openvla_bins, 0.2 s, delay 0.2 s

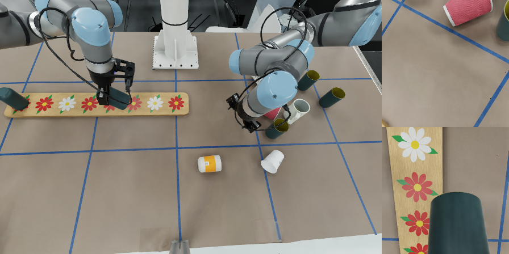R -321 -119 682, -29 41 87, 5 91 -41, 68. L 181 -37 699, -5 16 99, 57 82 -11, 88. Camera 810, 5 -41 -91

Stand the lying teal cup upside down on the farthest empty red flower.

76 132 150 126 109 140 79 128 128 128 128 128 128 254
